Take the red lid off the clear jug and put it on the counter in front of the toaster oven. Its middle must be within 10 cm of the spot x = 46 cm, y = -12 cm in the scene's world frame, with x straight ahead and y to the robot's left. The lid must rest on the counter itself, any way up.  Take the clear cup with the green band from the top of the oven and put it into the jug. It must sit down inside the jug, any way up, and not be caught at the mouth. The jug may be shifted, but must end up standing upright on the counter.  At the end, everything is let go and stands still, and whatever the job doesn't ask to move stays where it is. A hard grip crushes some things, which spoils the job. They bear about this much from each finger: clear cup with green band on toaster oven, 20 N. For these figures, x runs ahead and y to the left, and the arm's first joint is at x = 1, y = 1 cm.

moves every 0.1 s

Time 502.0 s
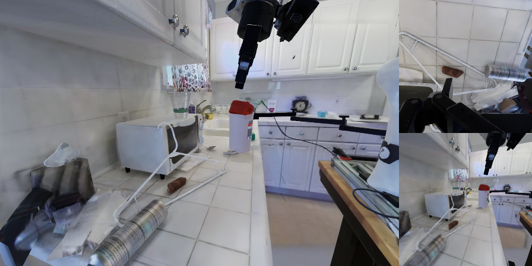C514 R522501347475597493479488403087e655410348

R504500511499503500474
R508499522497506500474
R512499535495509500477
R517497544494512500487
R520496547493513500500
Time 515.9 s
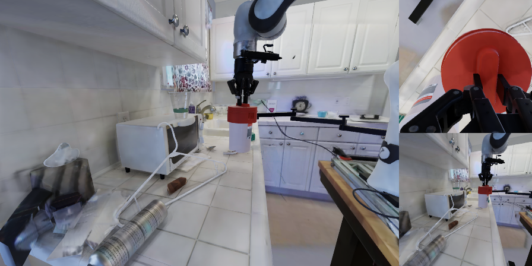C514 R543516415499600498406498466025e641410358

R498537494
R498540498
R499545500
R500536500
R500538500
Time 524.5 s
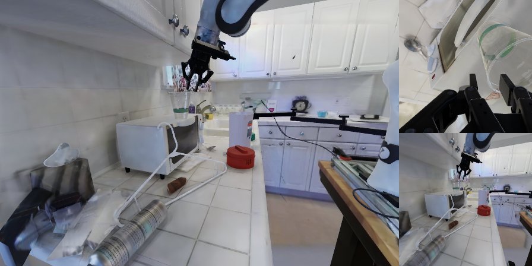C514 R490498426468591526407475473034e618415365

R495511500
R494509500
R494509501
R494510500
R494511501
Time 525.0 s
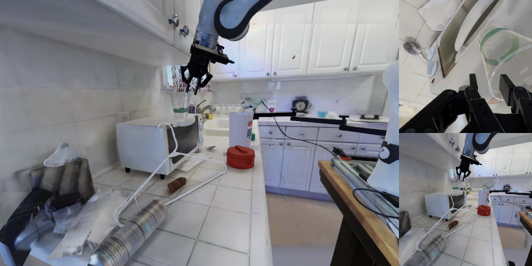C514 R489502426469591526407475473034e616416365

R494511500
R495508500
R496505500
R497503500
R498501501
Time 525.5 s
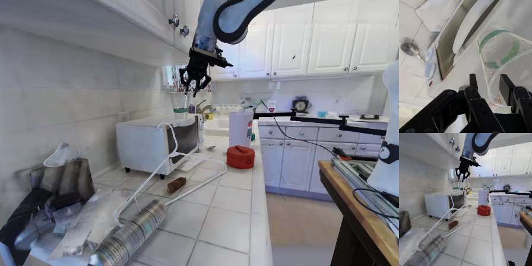C514 R488504426468591526407475473034e615416366

hold
hold
R502502500
R502501501
R502499501
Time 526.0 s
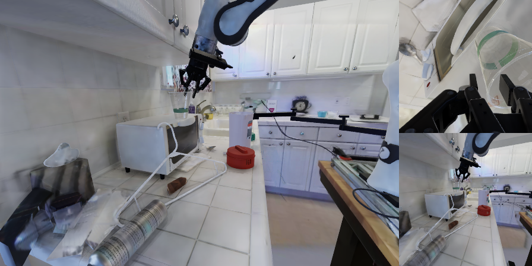C514 R487505426466590526408473473034e615417366

R502498501
R502498501
R502498501
R501498500
R501498500
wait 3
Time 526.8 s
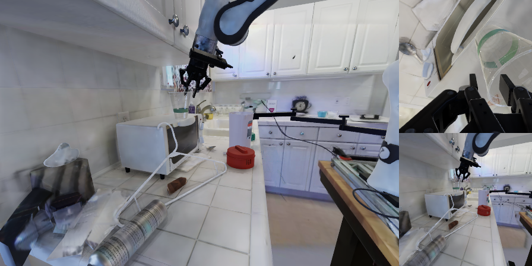C514 R487504426466590526408473473034e615416366

hold
R501501500500500500473
R501501500500500500473
R501501500500500500476
R501501500500500500486
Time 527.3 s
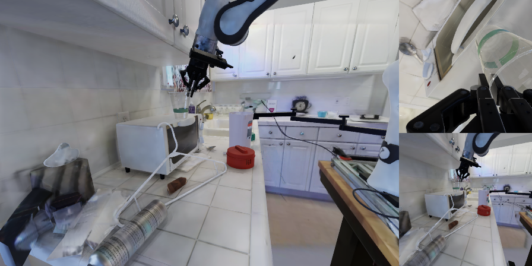C514 R487504426466590526408473473009e615416366

R501500500500500500495
hold
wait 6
R499501500498499505500
R499501500497499510500
R499500499496500513500
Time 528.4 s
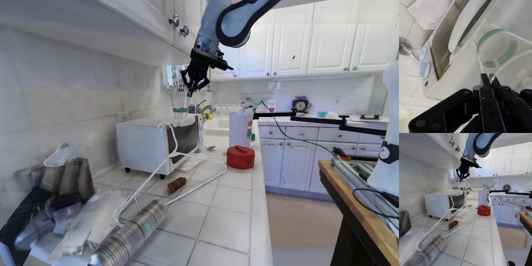C514 R487504427461588526409468474006e616416366

R501498497495499513500
R505492494496498508500
R507487492497498505500
R512480490498498502500
R516475488498498502500
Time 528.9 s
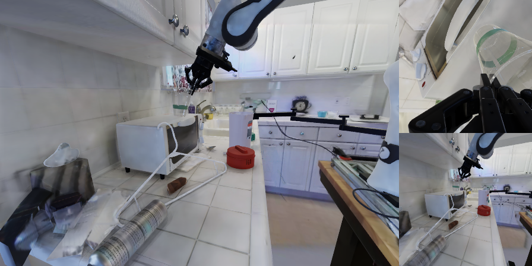C514 R489501427454585524412459475006e620414365

R514481489
R511489491
R507496493498498499500
R503501494498498498500
R501502495498498498500
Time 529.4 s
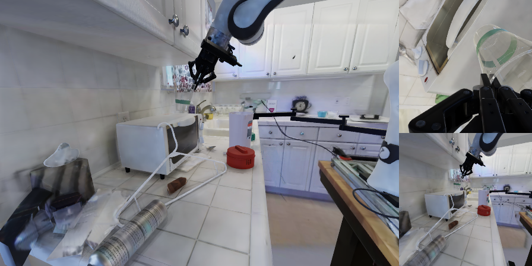C514 R492497426452584524413458475006e625413363

R500502495498498498500
R500501496
R499499498
R499498500
R498497501
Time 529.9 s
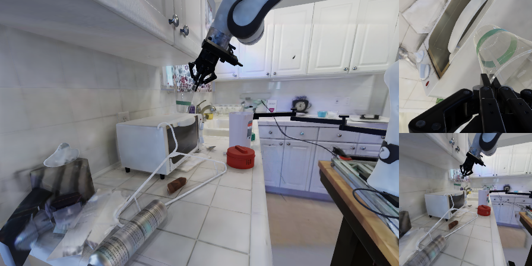C514 R492498424453585522413459474006e625413362

R498498501
R498498501
R498500501
hold
hold
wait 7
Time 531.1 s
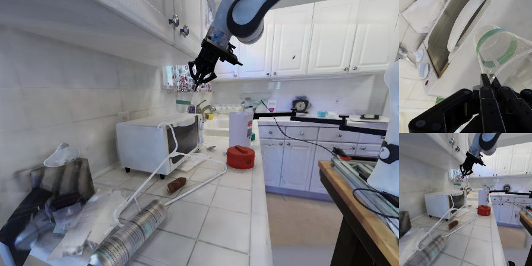C514 R492497424453586522413459474006e625413363

hold
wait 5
R509498503
R518497506
R531495511
R544494514500501499500
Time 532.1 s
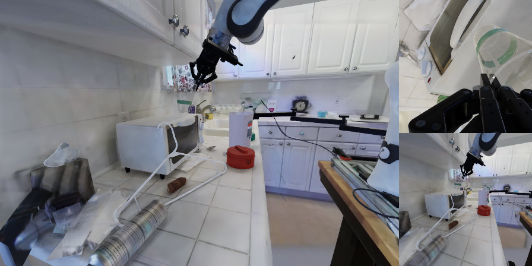C514 R494497428453586522412459475006e626412363

R550493513
R554494513501502496500
R556495513501502495500
R557496514501503494500
R546497510502502495500
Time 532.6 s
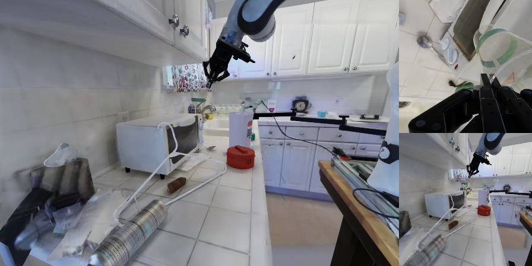C514 R509495436457587524410462479006e634411361

R546498512503503494500
R547499514503503493500
R551500518503504491500
R543499514502504493500
R544499515502505493500
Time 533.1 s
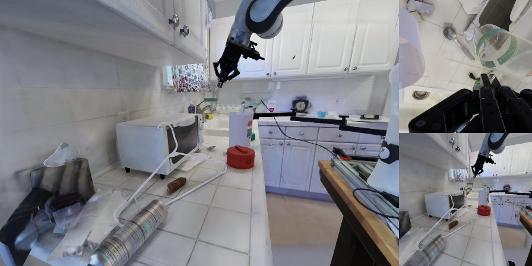C514 R522495443465590527407470482006e639410359

R546499515503505493500
R551499518503506492500
R543499514503506494500
R543498514503506494500
R545499515503506493500
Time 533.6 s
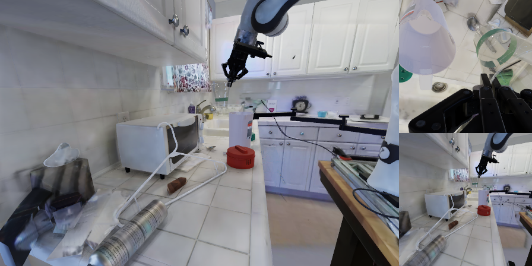C514 R534494450473592530404477485006e642409358

R549499518503507492500
R541499513502506494500
R539499512502506494500
R536499510502505495500
R535499510503505495500
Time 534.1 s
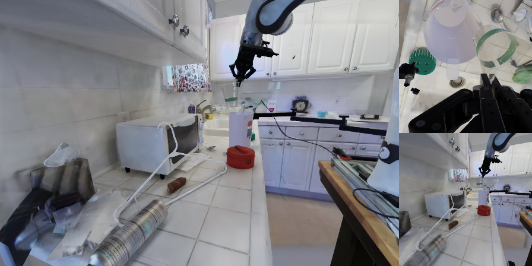C514 R547494457482593532402485491006e644409357

R533499510503505495500
R529499507503505495500
R523499503502504497500
R519499502502503497500
R518499501502503498500
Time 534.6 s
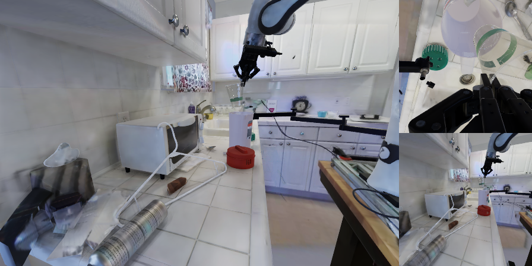C514 R553494461487593533401488494006e645409357

R519499502502503497500
R519499502502503497500
R519499503502503497500
R518498503502503497500
R516498502502503498500
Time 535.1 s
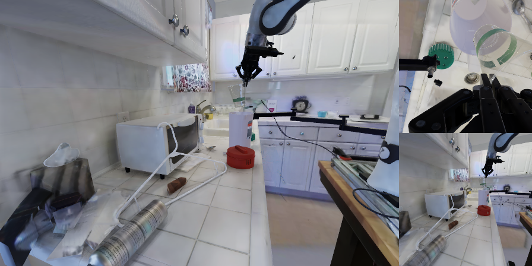C514 R557494463489594533401490495006e646409357

R513498500502502498500
R511497499503502499500
R510498498503502499500
R509498498502502499500
R509498498
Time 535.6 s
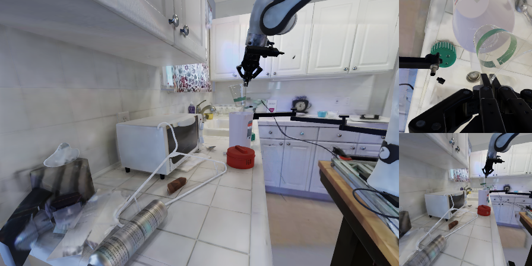C514 R558494463490593534400491496006e646409357

R508499497
R506500497
R503501496
R501501497
R499501498
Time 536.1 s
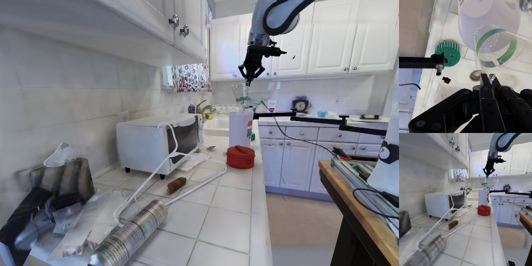C514 R560493463491593535400492498006e648409355

R498500500
R498500501
R498500501
R498500501
R498500501
R499500502
R499500502
R499500502
R499500502
R498500502
R498500501
R498500502
R498500502
R498500501
R498500501
R499510501
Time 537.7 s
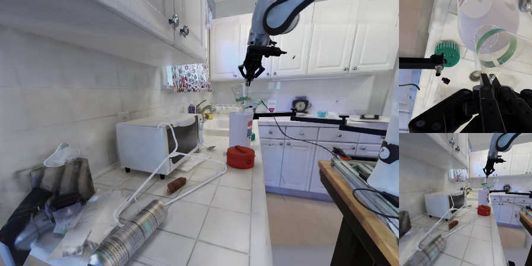C514 R560493462491593535400492497006e648409355

R499520501
R500534500
R501546499
R503537499
R504539499
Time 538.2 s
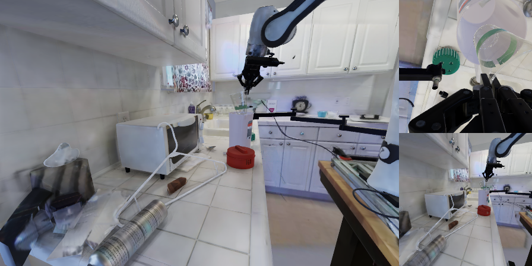C514 R559504462492594534400492497006e644409358

R505539499
R505530499
R506535499
R506539499
R506530500
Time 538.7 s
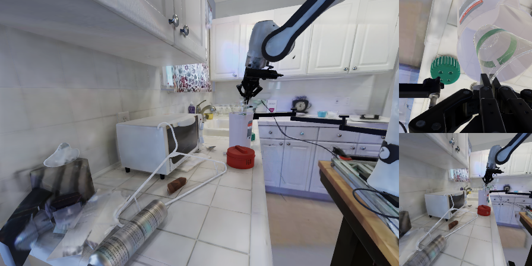C514 R559517462492593535400492497006e640410362

R507531499501500500500
R506529500
R506521500
R506521500501500499500
R506520500
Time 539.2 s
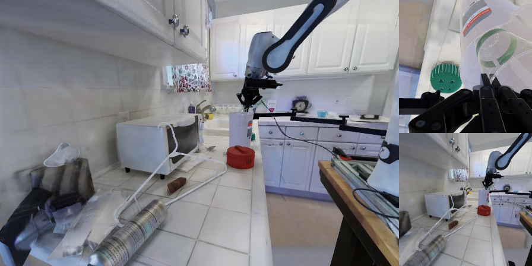C514 R560527462493593535400494497006e636411366

R505515500
R505516499
R505515499501500500500
R506515499
R506512499501501500500
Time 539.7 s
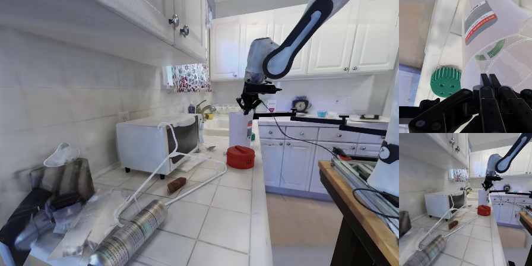C514 R560532462495593535400496496006e633412368

R506511499500501500500
R505510499
R505510499500500500500
R505511499
R504509500501500500500
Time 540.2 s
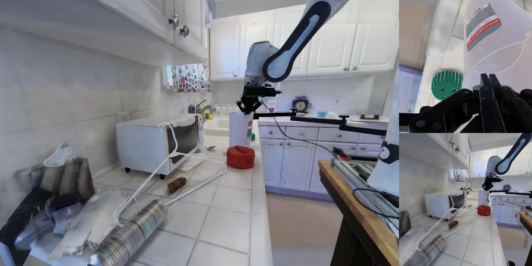C514 R560535462496594535400497497006e632412369

R504507500
R504504500
R504502500
R504501500
R504501500
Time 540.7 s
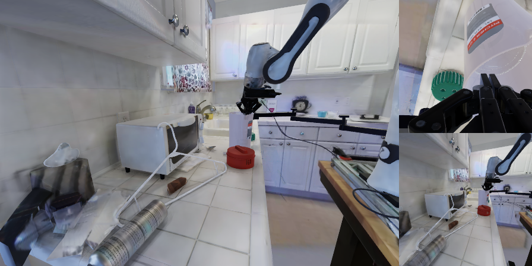C514 R560536462497593535400498497006e631412370

R504501499
R503501497
R501500497
R500499497
R500499497
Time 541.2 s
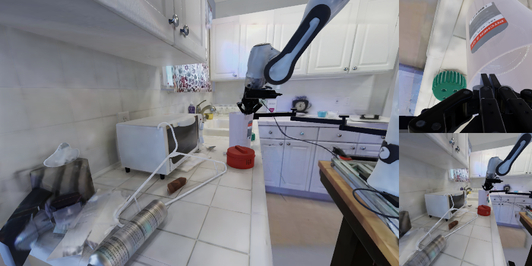C514 R561537463496593536400497497006e631412370

R500499497
R500499497
R501499497
R501499498
hold
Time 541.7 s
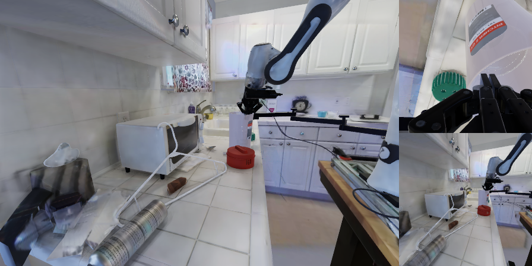C514 R561537462496593536400497497006e631412370

hold
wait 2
R501499501500500499507
R501500501500500499507
R501500501500500499505
hold
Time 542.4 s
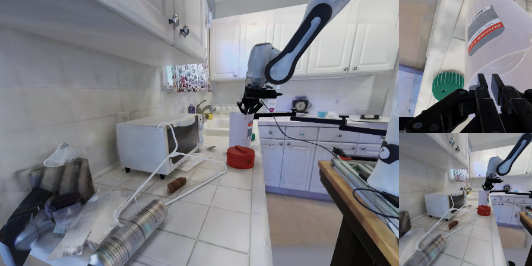C514 R561537462496593536400496497014e632412369

hold
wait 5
R500494501
R500488501
R499473501
R498459501
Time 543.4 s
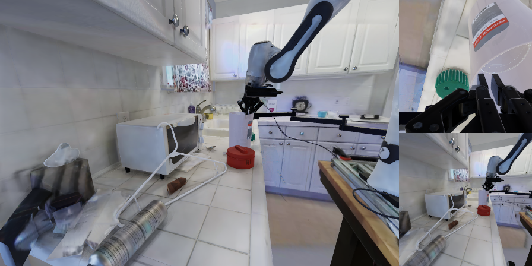C514 R562534462498593536400498498013e633412368

R496443499493499501540
R494432495486498501540
R493431494480497502540
R491434495478496502540
R490452496477496502540
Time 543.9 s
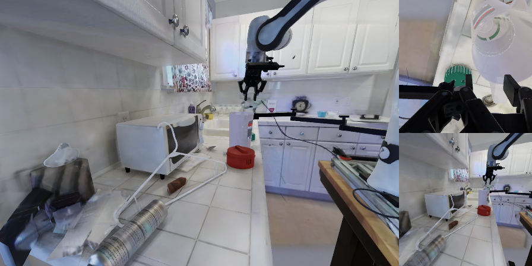C514 R564512461499598522400499500044e640410362

R488467498477496502540
R486485500483496502535
R484497504489496502525
R483505504494496502517
R484506503496496502507
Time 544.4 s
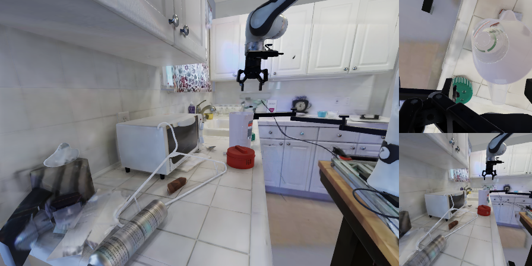C514 R565504461500600504400500500088e637411365

R485504502497497503500
R486502502497497503500
R489501502498498502500
R493501502
R497501501
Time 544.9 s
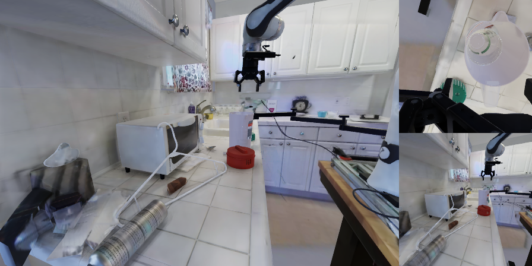C514 R561504461498600501400498497087e635411367

hold
hold
hold
hold
hold
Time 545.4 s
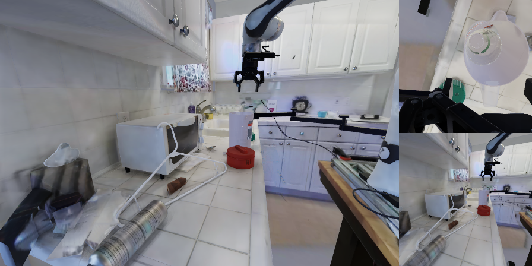C514 R561505461498600501400498497087e635411368

hold
hold
hold
hold
hold
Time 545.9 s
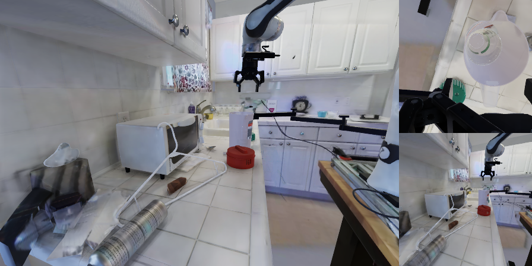C514 R561505461498600501400498497087e635411368

hold
hold
hold
hold
hold
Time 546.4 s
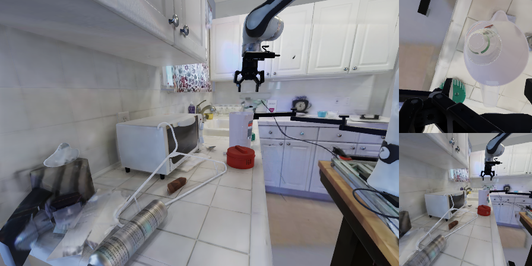C514 R561504461498600501400498497087e635411368

done
